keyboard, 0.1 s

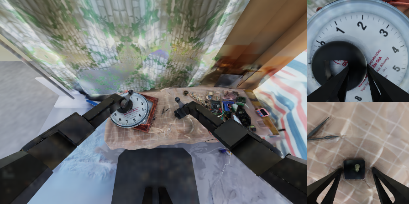R 209 685 308, -14 97 22, 83 0 55, 74. L -174 634 328, 13 97 23, 87 0 -49, 41. Base. Camera 700, 1 86 51, 100 -1 0

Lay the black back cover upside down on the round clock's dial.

L> f1 s1 x13
